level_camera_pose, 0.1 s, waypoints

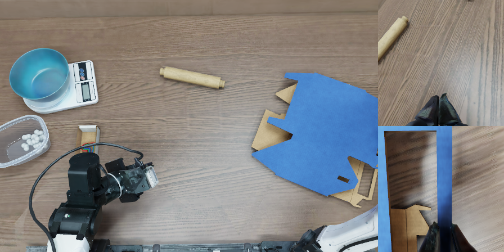R 550 833 278, 11 96 26, 91 1 -40, 9. L -110 772 188, 65 54 54, 38 40 -84, 0. Camera 900, -1 93 36, 100 1 0
R637708320511596526591501460009 L472693297565554554538540416000

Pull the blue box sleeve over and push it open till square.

R623706325506595532598501479000 L472693297564553555539539416000
